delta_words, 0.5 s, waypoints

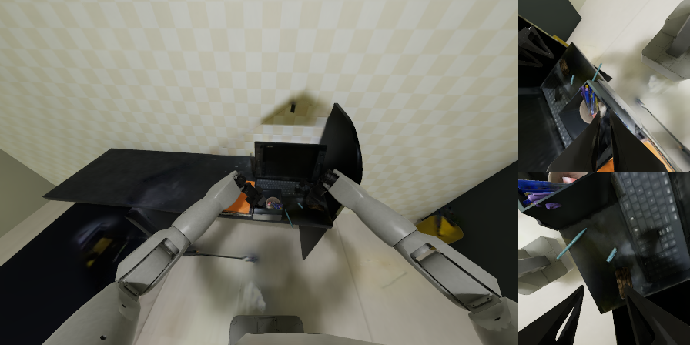R 301 704 502, -23 97 13, 49 0 87, 61. L 30 676 447, 61 78 -14, -66 40 -63, 14. Base. Camera 843, 0 70 72, 100 0 0

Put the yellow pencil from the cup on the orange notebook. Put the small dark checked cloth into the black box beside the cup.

R right 0 tipaway 0 open 1 L right 0 tipaway 0 open 1 B522511491
